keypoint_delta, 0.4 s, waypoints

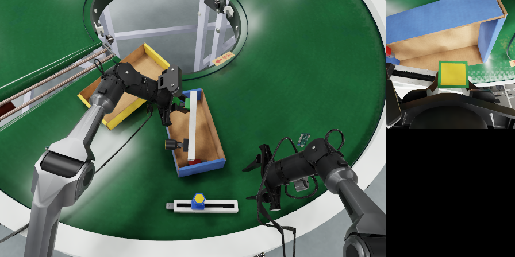R 189 770 263, -54 84 0, -6 -5 100, 71. L 15 745 488, 74 67 10, -4 -10 99, 32. Camera 850, 5 88 48, 100 -5 0

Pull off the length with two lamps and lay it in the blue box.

R505499564502508514492484520 L504479499513487474512481536
